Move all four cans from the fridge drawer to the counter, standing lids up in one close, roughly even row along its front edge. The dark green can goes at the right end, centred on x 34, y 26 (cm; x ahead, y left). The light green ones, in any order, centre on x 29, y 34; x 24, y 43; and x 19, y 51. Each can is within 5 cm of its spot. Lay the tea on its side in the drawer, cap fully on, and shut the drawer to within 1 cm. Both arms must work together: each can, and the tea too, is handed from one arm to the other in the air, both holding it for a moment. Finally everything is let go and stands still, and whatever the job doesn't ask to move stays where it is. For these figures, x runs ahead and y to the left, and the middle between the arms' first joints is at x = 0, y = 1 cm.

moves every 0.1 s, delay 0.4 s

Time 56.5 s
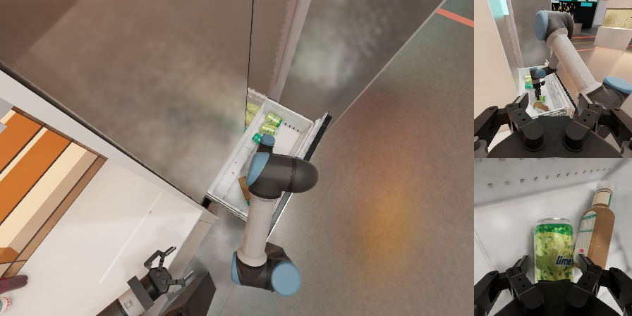C572 R526845337483590460428461443081 L458703234569539561567498425085

R501503495
R501503495
R501503495
R501503494499500501500
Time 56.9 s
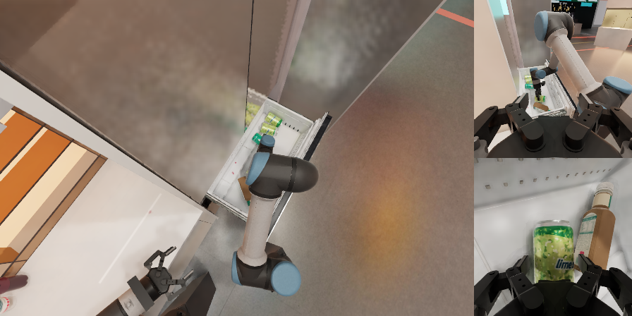C572 R527846336483590459428460443081 L458703234569539561567498425085

R501503495
R501502495
R500502496
R500501496
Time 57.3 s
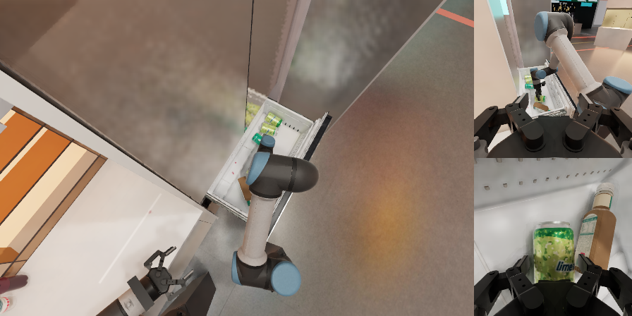C572 R527846335483590459428460443081 L458703234569539561567498425085

R500501497
R500501497
R500501497
R499501498
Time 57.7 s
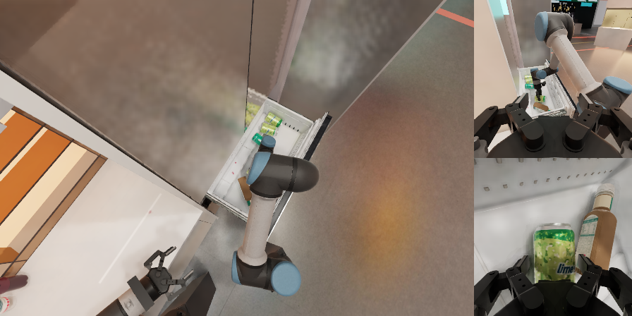C572 R527847335482589459428460444081 L458703234569539561567498425085

R499500498
hold
hold
hold
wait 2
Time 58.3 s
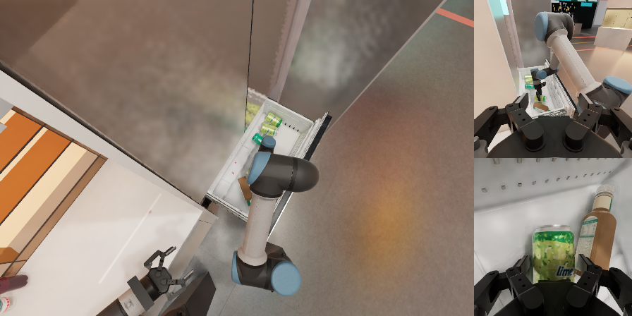C572 R527847334482589458428459444081 L458703234569539561567498425085

R500499501500500500467
R500499501500500500467
R500499501500500500467
R500498502
R500498502500500500479
R500498502500500500485
R501492503500500500485
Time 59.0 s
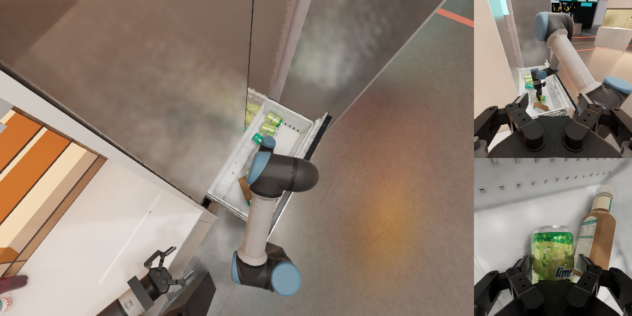C572 R527847333482589458428459444075 L458703234569539561567498425085

R502487505500500500485
R502481506
R503478507
R503476507
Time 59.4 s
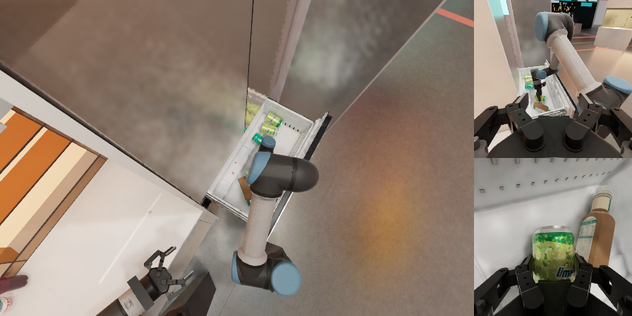C572 R527847333482589457428459444063 L458703234569539561567498425085

R503475507
R504475507
R503479506
R503485504
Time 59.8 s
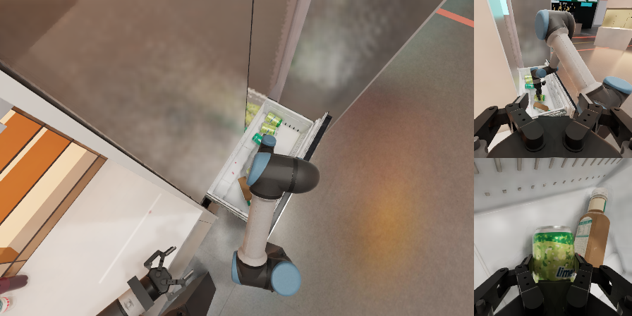C572 R527843334482589457428458444063 L458703234569539561567498425085

R503491503
R502495502
R502497502
R502498502
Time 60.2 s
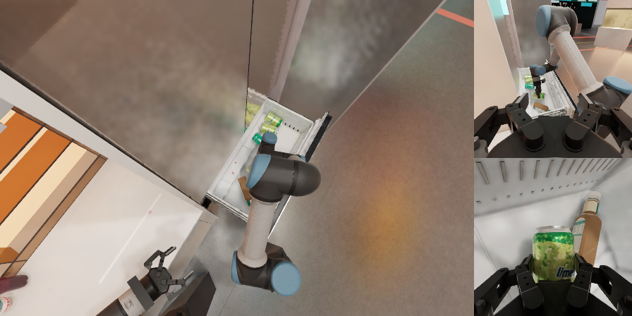C572 R528838336482588457428458444063 L458703234569539561567498425085

R502498502
R502499501
hold
hold
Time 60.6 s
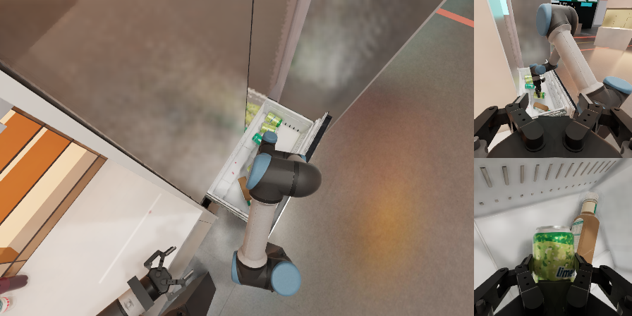C572 R528836336482589457428458444063 L458703234569539561567498425085

hold
hold
hold
R497496497500502500490
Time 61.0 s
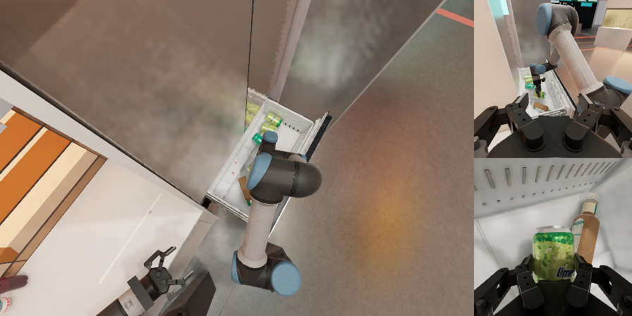C572 R528836336482589457428459444063 L458703234569539561567498425085

R491484488497505501490
R482466475493511503490
R470443458488519506490
R457421440482527508490
R445400422476534509490
R454417435480528507490
R447406424475532508490
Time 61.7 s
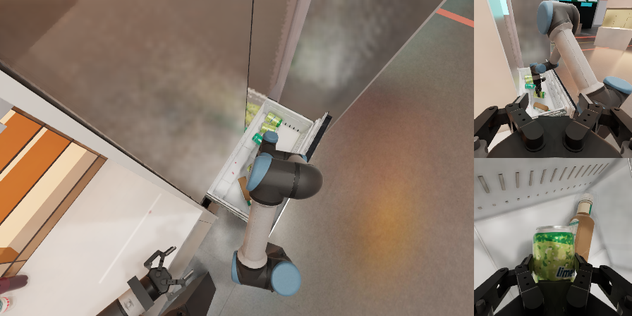C572 R527832334480588457427457448063 L458703234569539561567498425085

R440397414471536508490
R451417429475529506490
R442406417470534506490
R457431438477525505490
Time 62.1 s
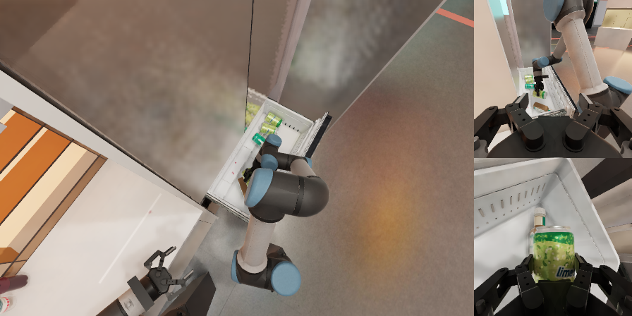C572 R516812319463578450420446474063 L458703234569539561567498425085

R448420426471530505490
R441413417465535505490
R451430432470528504490
R445426426465532504490
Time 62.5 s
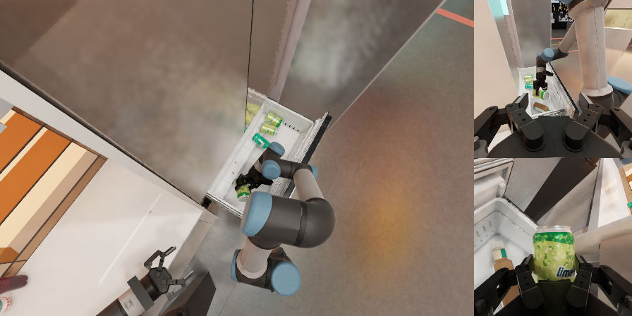C572 R503790301445565447421439507063 L458703234569539561567498425085

R444429425462532504490
R442430424458534505490
R443437427457533505490
R449448436460530504490
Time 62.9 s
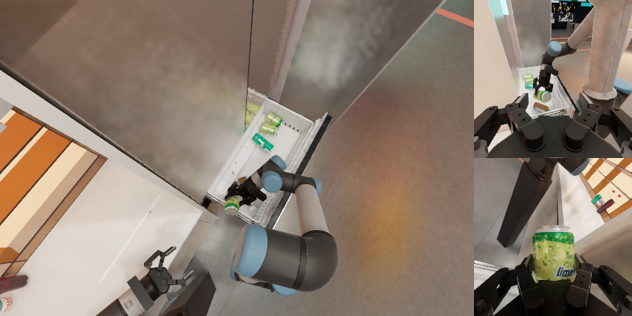C572 R491771283429549449430442541063 L458703234569539561567498425085

R459461449465525504490
R470474463474518503490
R481485477482512502490
R489492486489507501490
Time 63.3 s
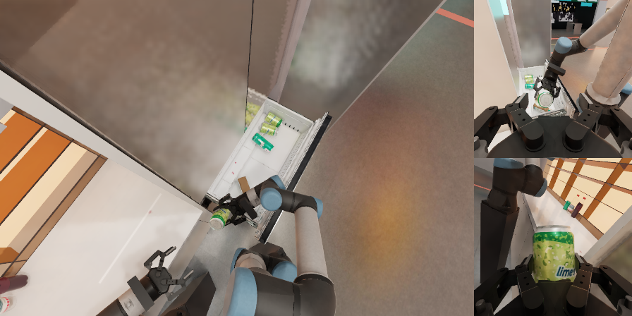C572 R477754266415531457447458574063 L458703234569539561567498425085

R494496493494504500490
R497498496497502500490
R498499498
hold
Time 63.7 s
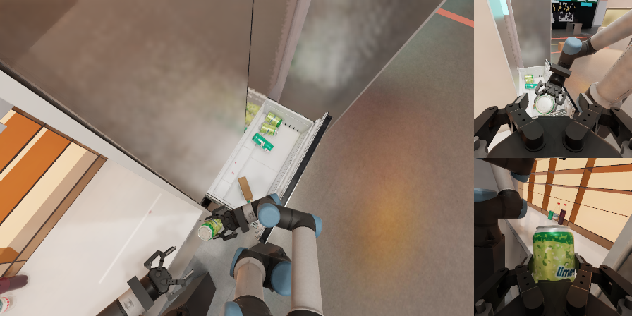C572 R469746256408520466462476590063 L458703234569539561567498425085

hold
hold
L501503504499500502500
L504512512497501508500
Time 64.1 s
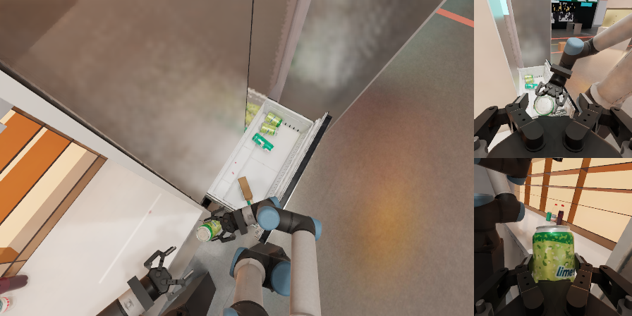C572 R469745255407519468464479591063 L458703234569539561567498425085

L508524524494503516500
L513538534491506526500
L517551540488510536500
L519561540487514543500
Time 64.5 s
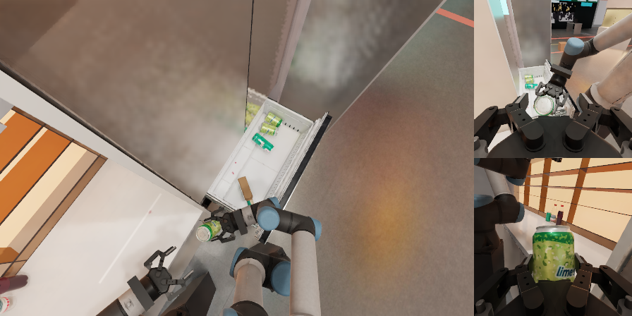C572 R468745255407519468465480591063 L458703234569540561567499426085

L519565536487518548500
L517562529487520547500
L514554521489520543500
L510541514491517534500
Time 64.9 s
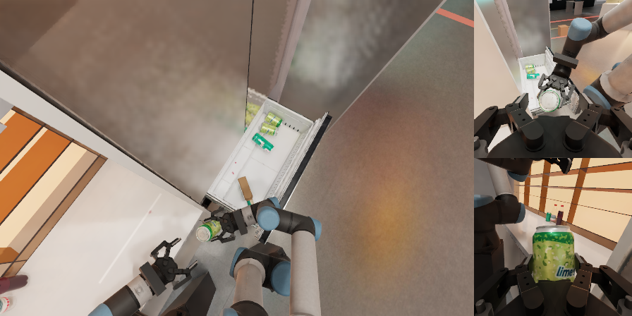C572 R468745255407519468465480591063 L460711241562556555563506423085

L507527508494512523500
L504515504496508513500
L503508502498504507500
L502504501499502503500
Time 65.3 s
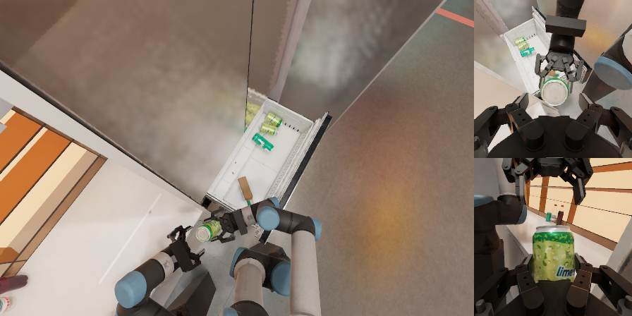C572 R468745255407519468465480591063 L464726249543581540547518413085

L502502501
hold
hold
hold
